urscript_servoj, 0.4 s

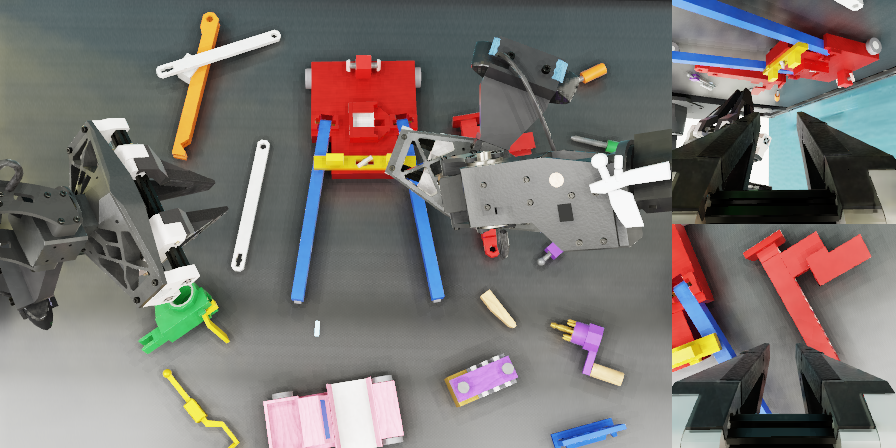R joints 1 10 27 -29 60 122, 111 -121 59, 41 -8 -91, -33 -94 -7, 17. L joints -4 -17 54 61 26 98, 51 119 137, 34 -62 -71, 87 49 -1, 23. Camera -149 -10 780, 27 2 -96, 3 -100 -1
servoj([0.0124, 0.1664, 0.4799, -0.5058, 1.0464, 2.1316]) # right
rq_move(178) # right
servoj([-0.0712, -0.2937, 0.9396, 1.0579, 0.4452, 1.7102]) # left
rq_move(149) # left

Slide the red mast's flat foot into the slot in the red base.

servoj([0.0540, 0.1324, 0.5572, -0.6119, 1.0101, 1.9877]) # right
rq_move(179) # right
rq_move(148) # left
